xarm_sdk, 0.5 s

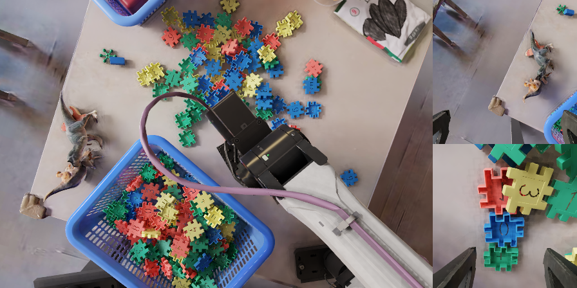R 301 -113 45, -1 -1 -100, 41 -91 1, 53. L 270 352 314, 48 1 -88, -1 -100 -1, 90. Camera 350 -29 550, -7 -5 -100, -12 -99 6
right.set_servo_cartesian([301.5, -113.2, 44.8, 179.6, 0.9, 23.9])
right.set_gripper_position(501)
left.set_servo_cartesian([270.5, 352.0, 313.9, -179.2, -28.4, -0.7])
left.set_gripper_position(850)

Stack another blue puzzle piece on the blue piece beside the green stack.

right.set_servo_cartesian([300.9, -107.5, 48.3, 179.6, 0.9, 25.4])
right.set_gripper_position(513)
left.set_servo_cartesian([270.5, 351.9, 313.9, -179.2, -28.4, -0.7])
